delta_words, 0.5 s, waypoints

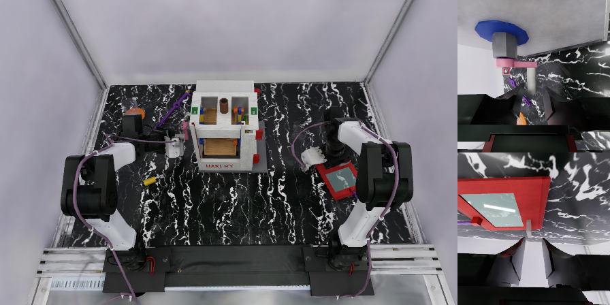R 392 904 525, 24 97 11, -31 -3 95, 34. L -209 869 591, 71 51 48, -1 69 -72, 40. Camera 959, -1 86 52, 100 1 0

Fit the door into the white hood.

R right 2 down 24 near 6 tipnear 1 open 1 L up 1 tipaway 0 close 1
